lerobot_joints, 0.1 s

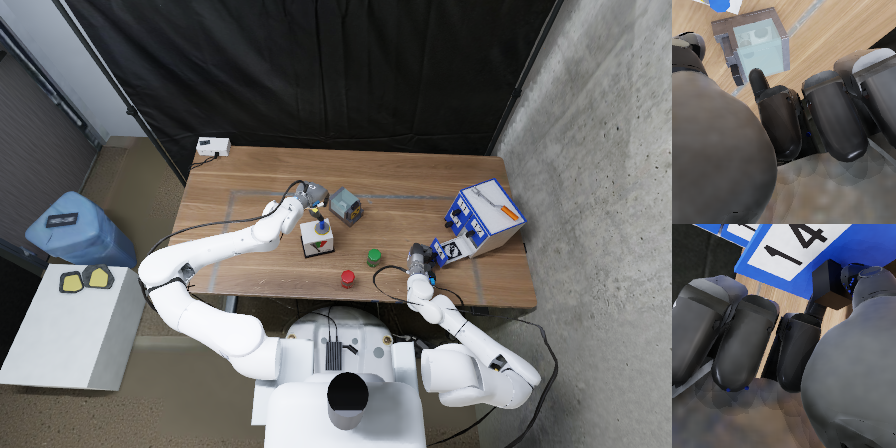R joints -71 -58 -25 -129 -116 8 52, 461 -334 55, 38 -86 -34, -92 -40 0, 15, tips -53 -152 225, -51 -174 224, -27 -140 130, -8 -146 122, 9 -152 116. L joints -25 67 90 -137 9 41 -28, 531 98 251, -1 0 -100, 100 -8 -1, 42, tips -63 146 219, -63 199 219, -28 152 127, -8 157 118, 9 162 111. Camera -86 39 1314, 47 1 -88, 3 -100 1
{"right_j1.pos": -70.9, "right_j2.pos": -57.9, "right_j3.pos": -24.8, "right_j4.pos": -129.2, "right_j5.pos": -116.2, "right_j6.pos": 8.2, "right_j7.pos": 51.9, "right_grip.pos": 15, "right_thumb_x.pos": -53.4, "right_thumb_y.pos": -152.3, "right_thumb_z.pos": 225.1, "right_index_x.pos": -51.1, "right_index_y.pos": -174.2, "right_index_z.pos": 223.5, "right_middle_x.pos": -27.3, "right_middle_y.pos": -139.8, "right_middle_z.pos": 130.4, "right_ring_x.pos": -7.8, "right_ring_y.pos": -146.3, "right_ring_z.pos": 121.7, "right_little_x.pos": 8.9, "right_little_y.pos": -151.5, "right_little_z.pos": 115.9, "left_j1.pos": -25.3, "left_j2.pos": 67.1, "left_j3.pos": 89.9, "left_j4.pos": -136.5, "left_j5.pos": 8.5, "left_j6.pos": 40.6, "left_j7.pos": -28.2, "left_grip.pos": 44, "left_thumb_x.pos": -62.9, "left_thumb_y.pos": 145.8, "left_thumb_z.pos": 219.0, "left_index_x.pos": -63.3, "left_index_y.pos": 198.9, "left_index_z.pos": 219.3, "left_middle_x.pos": -27.8, "left_middle_y.pos": 151.7, "left_middle_z.pos": 126.7, "left_ring_x.pos": -8.4, "left_ring_y.pos": 157.4, "left_ring_z.pos": 117.7, "left_little_x.pos": 9.2, "left_little_y.pos": 162.1, "left_little_z.pos": 111.3}

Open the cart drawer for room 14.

{"right_j1.pos": -70.6, "right_j2.pos": -57.0, "right_j3.pos": -25.7, "right_j4.pos": -129.9, "right_j5.pos": -117.1, "right_j6.pos": 8.5, "right_j7.pos": 53.1, "right_grip.pos": 0, "right_thumb_x.pos": -53.3, "right_thumb_y.pos": -152.4, "right_thumb_z.pos": 225.1, "right_index_x.pos": -51.0, "right_index_y.pos": -173.9, "right_index_z.pos": 223.4, "right_middle_x.pos": -27.3, "right_middle_y.pos": -139.9, "right_middle_z.pos": 130.3, "right_ring_x.pos": -7.8, "right_ring_y.pos": -146.3, "right_ring_z.pos": 121.7, "right_little_x.pos": 8.9, "right_little_y.pos": -151.5, "right_little_z.pos": 115.9, "left_j1.pos": -25.3, "left_j2.pos": 67.1, "left_j3.pos": 89.9, "left_j4.pos": -136.5, "left_j5.pos": 8.5, "left_j6.pos": 40.6, "left_j7.pos": -28.2, "left_grip.pos": 46, "left_thumb_x.pos": -62.8, "left_thumb_y.pos": 146.2, "left_thumb_z.pos": 219.0, "left_index_x.pos": -63.2, "left_index_y.pos": 198.7, "left_index_z.pos": 219.3, "left_middle_x.pos": -27.8, "left_middle_y.pos": 151.7, "left_middle_z.pos": 126.7, "left_ring_x.pos": -8.4, "left_ring_y.pos": 157.4, "left_ring_z.pos": 117.7, "left_little_x.pos": 9.2, "left_little_y.pos": 162.1, "left_little_z.pos": 111.3}
